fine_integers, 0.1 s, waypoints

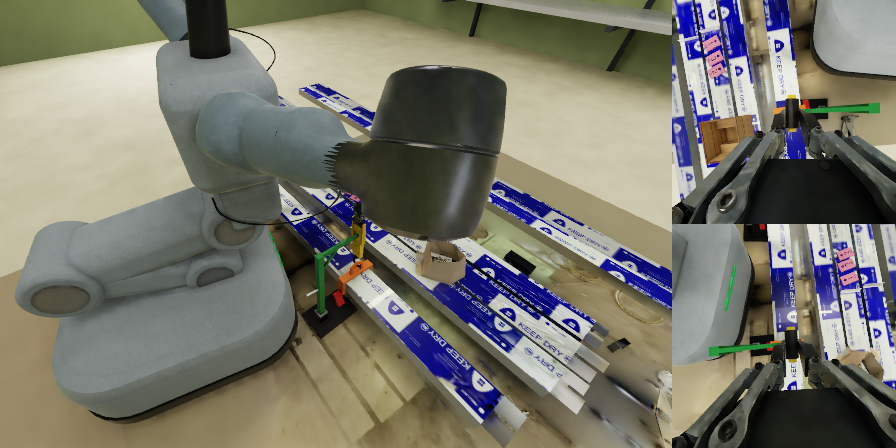R 257 -155 390, -5 41 -91, 98 21 3, 18. L 102 483 391, 9 -38 -92, -99 -12 -5, 18. Camera -43 -671 973, 29 64 -71, 91 -41 0
25742,-15488,39033,-17562,-21882,-4151,1782,10215,48349,39068,21380,-19147,4848,1776

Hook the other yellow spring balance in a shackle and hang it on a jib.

25054,-15569,39011,-17529,-21861,-4118,12,9509,48070,38969,21471,-18999,4893,172
